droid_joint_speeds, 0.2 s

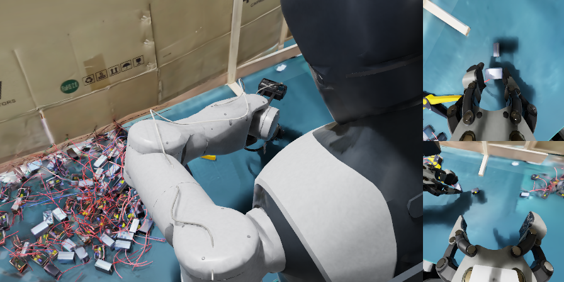R joints -109 -77 124 -132 -52 -28 62, 355 -349 169, 78 21 -60, 25 -97 -1, 121. L joints 6 -91 19 -72 1 20 -30, 441 -164 77, 35 -46 -82, -81 -59 -1, 37. Camera -280 410 1171, 55 -30 -78, -48 -88 0

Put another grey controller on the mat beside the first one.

[0.00, 0.00, 0.00, 0.00, 0.00, 0.00, 0.00, 0.00, 0.13, -0.25, 0.01, 0.28, -0.02, 0.12, -0.01, 1.00]
